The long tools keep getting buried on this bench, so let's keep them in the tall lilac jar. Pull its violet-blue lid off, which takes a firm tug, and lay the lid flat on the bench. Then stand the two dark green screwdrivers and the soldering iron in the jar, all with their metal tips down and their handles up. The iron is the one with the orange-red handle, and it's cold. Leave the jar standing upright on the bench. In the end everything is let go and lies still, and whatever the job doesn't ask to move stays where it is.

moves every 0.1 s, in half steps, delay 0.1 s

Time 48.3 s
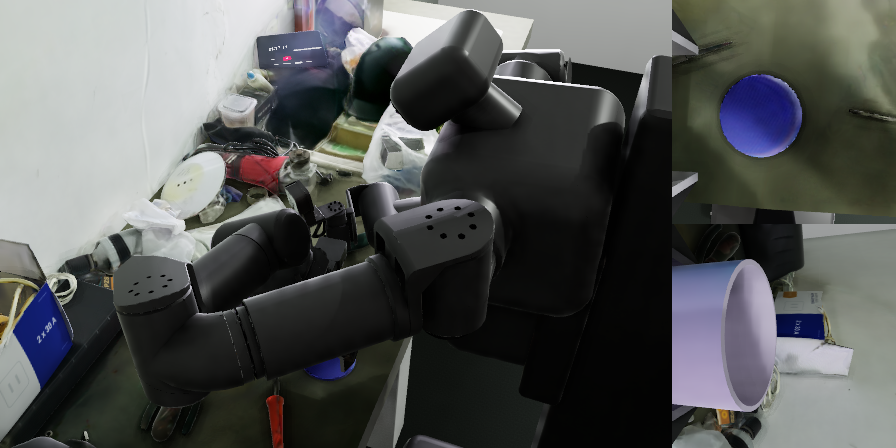C541 R453725480413510452452501588094e586706516 L493734439505599513596499472091e458645372

L478500442500478500488
L475504428500476500492
L484502457500486500500
L486502456500484500488
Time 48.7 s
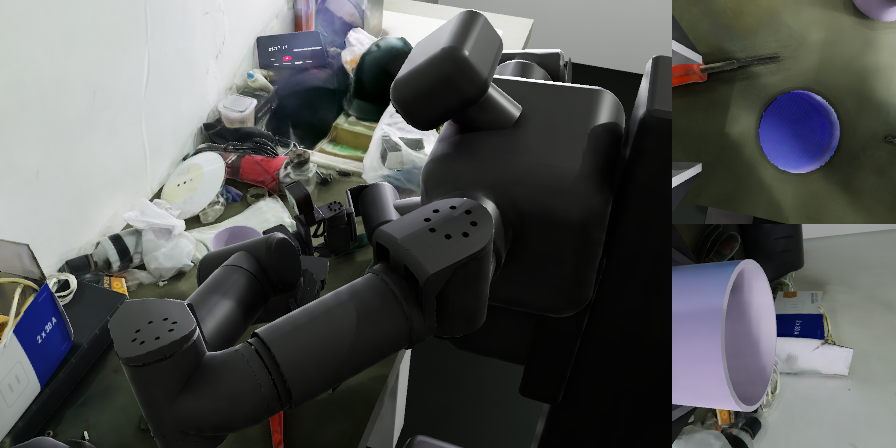C541 R453725480413510452452501588094e586706516 L489734428502599514599500485080e464645356

L479502444500480500488
L477502438500478500491
L484500455500484500500
L487500464500488500489
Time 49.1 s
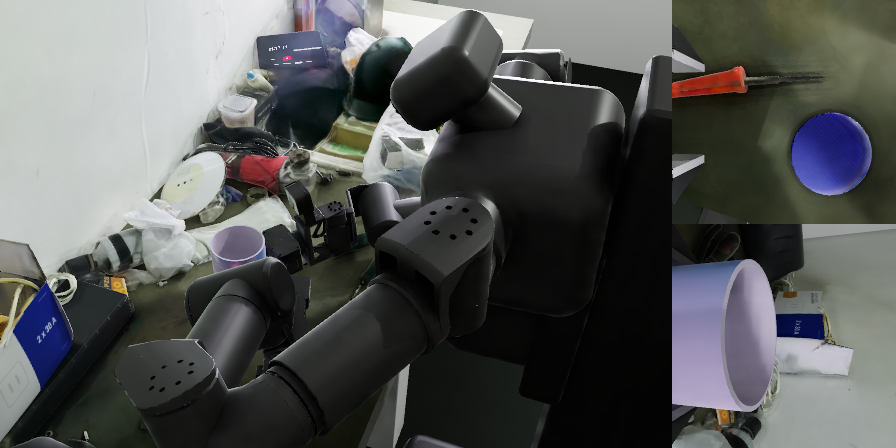C541 R453725480413510452452501588094e586706516 L485735418501599514600500498068e472644344

L486502467500488500490
L487502469500488500493
L490500476500492500500
L492500480500494500500
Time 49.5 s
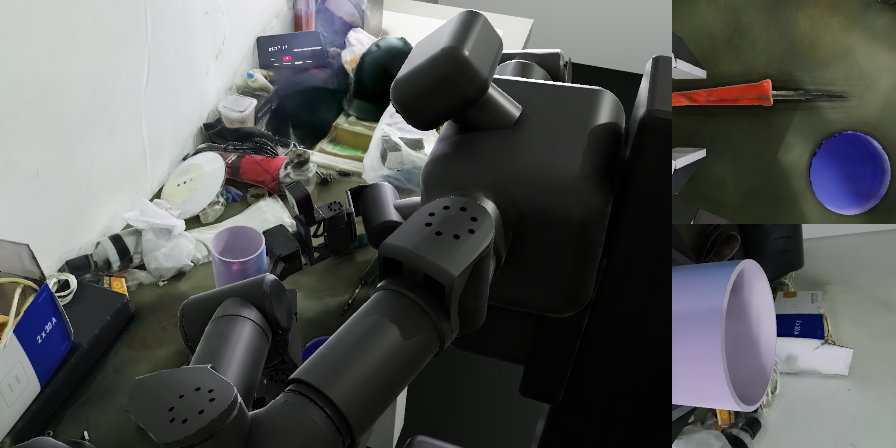C541 R453725480413510452452501588094e586706516 L483735411500599514600499506059e478643337

L493500483498494501500
L496500484
L495500487501496502500
L495500487501494502500
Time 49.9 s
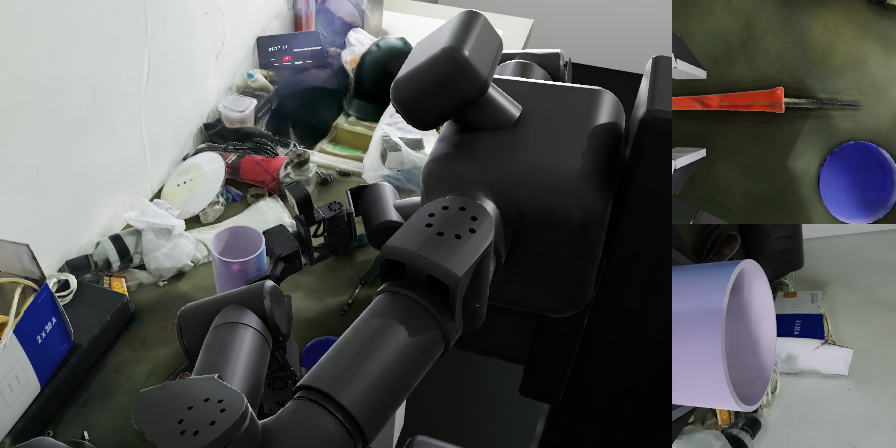C541 R453725480413510452452501588094e586706516 L481735408499599514600500509058e480643334

L495500487
L496500491
L498500494
hold
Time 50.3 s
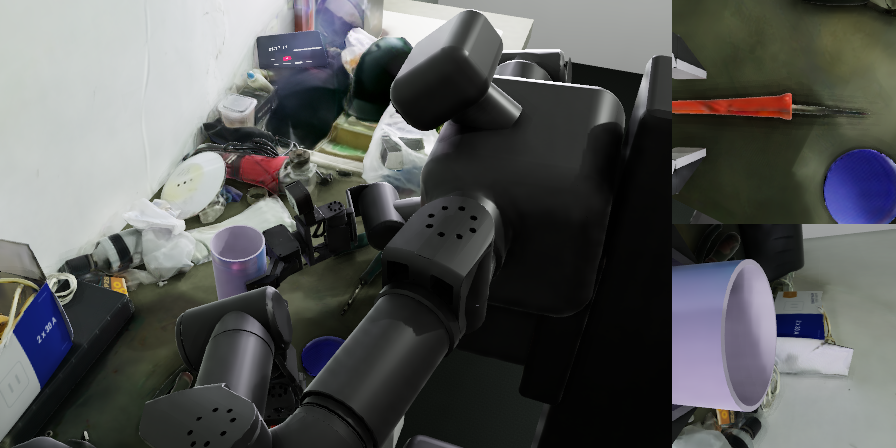C541 R453725481413510452452501588094e586706516 L481735407498599514599500511058e483643332

hold
hold
L497506499
L496514500
L496520500
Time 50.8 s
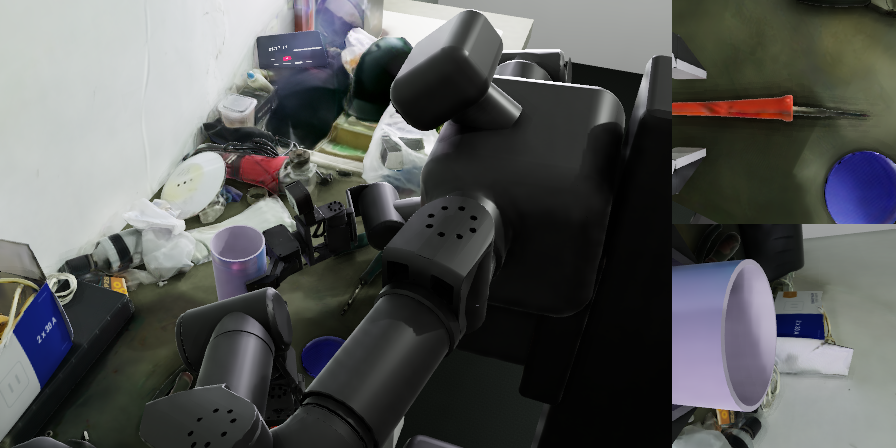C541 R453725481413510452452501588094e586706516 L480736406498599514599501511058e483643332

L497520499
L497520499
L500516500499498498500
L502516499
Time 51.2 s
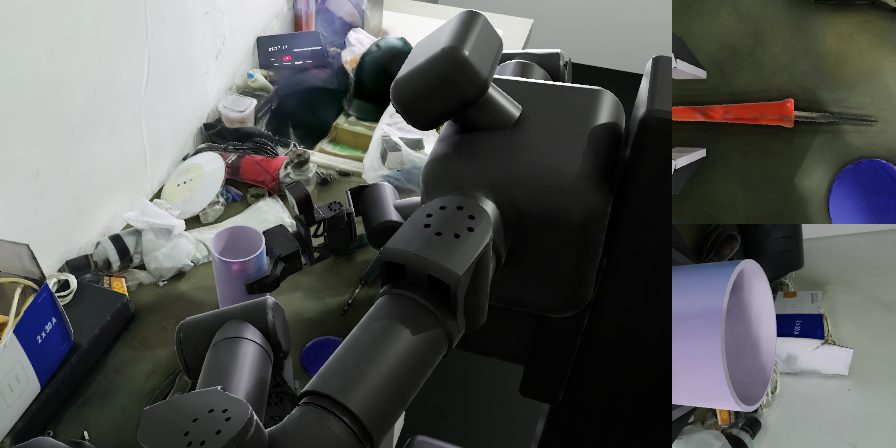C541 R453725481413510452452501588094e586706516 L479740406498599514599500512058e482644333

L500518500
L500518500
L503516501
L503514501
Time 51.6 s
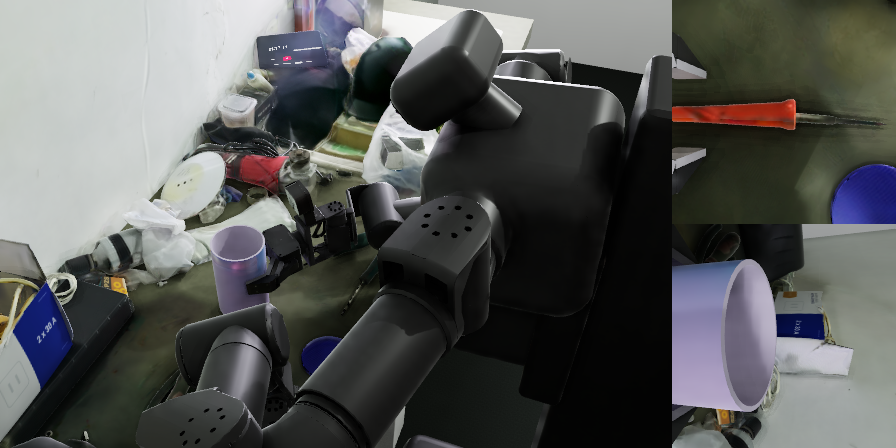C541 R453725481413510452452501588094e586706516 L479742406498599514599500512058e481645333

L502514499
L500514500
L503512501
L503506501
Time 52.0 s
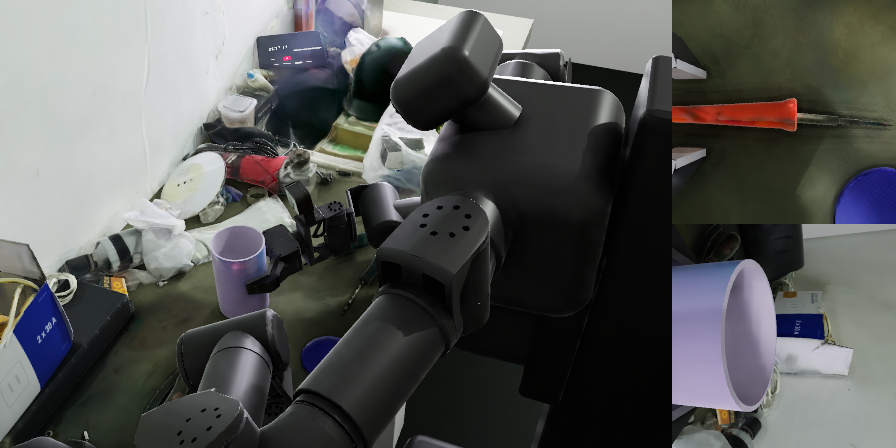C541 R453725481413510452452501588094e586706516 L479745406498599514599500512058e481646334

hold
hold
hold
L500500500500500500460
L500500500500500500460
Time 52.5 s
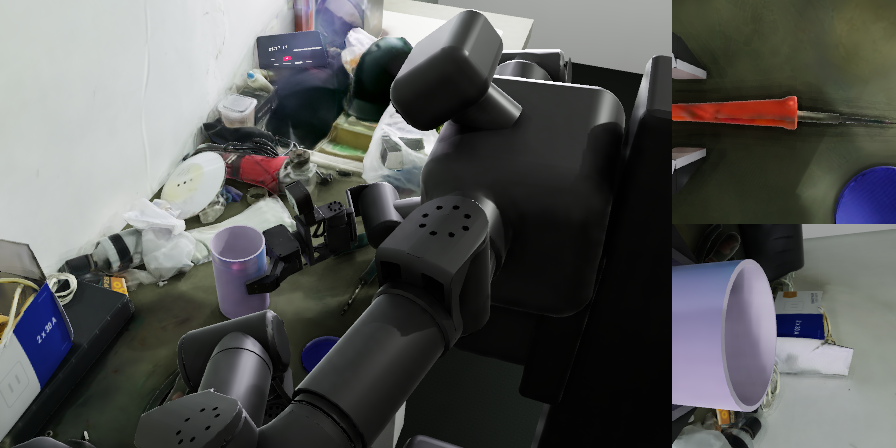C541 R453725481413510452452501588094e586706516 L479746406499599514599500512053e481646334

L500500500500500500460
L500500500500500500471
L500500500500500500482
L500500500500500500482
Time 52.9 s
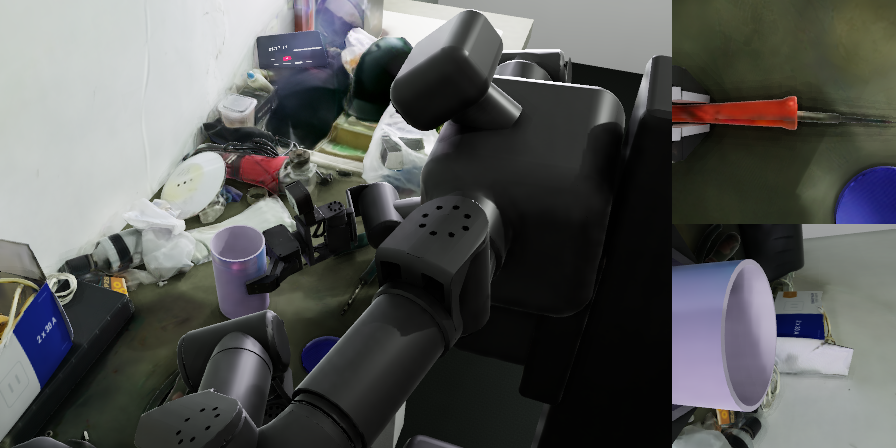C541 R453725481413510452452501588094e586706516 L479746406499599514599500512019e481646334

L500500500500500500482
L498472501
L498446501501502502490
L483424518503510514490
L477416529505518522490
